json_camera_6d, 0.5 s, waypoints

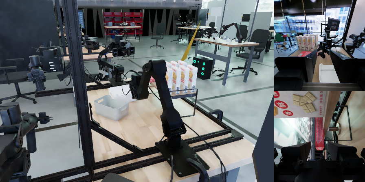R 62 -63 1243, 36 -35 86, -1 92 38, 43. L -67 -273 1351, 46 41 -79, -89 20 -42, 35. Camera 572, 0 -93 -38
{"right": {"position": [0.062, -0.063, 1.243], "rotation": [0.933, 0.144, -0.330, -0.008, 0.924, 0.382], "gripper": 0.043}, "left": {"position": [-0.067, -0.273, 1.351], "rotation": [0.011, -0.890, -0.456, -0.886, 0.203, -0.417], "gripper": 0.035}}

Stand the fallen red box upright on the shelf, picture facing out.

{"right": {"position": [0.075, -0.078, 1.276], "rotation": [0.933, 0.144, -0.330, -0.005, 0.922, 0.388], "gripper": 0.033}, "left": {"position": [-0.067, -0.273, 1.351], "rotation": [0.011, -0.890, -0.456, -0.886, 0.203, -0.417], "gripper": 0.034}}
